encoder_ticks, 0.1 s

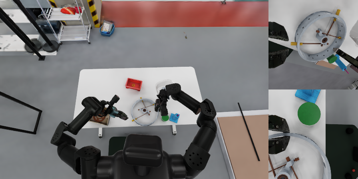R joints -73 -42 92 -78 23 -53 69, 384 -195 45, -18 1 -98, -1 100 1, 8. L joints -33 50 -41 -111 57 69 -38, 321 81 96, -17 -72 -68, -73 -37 57, 23. Camera 69 41 1227, 41 -2 -91, -2 -100 2
1219,1573,3093,1163,2311,1450,2839,8,1672,2614,1580,781,2697,2832,1615,23

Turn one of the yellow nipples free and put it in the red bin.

1219,1573,3094,1163,2311,1450,2838,0,1674,2603,1560,815,2680,2808,1585,23
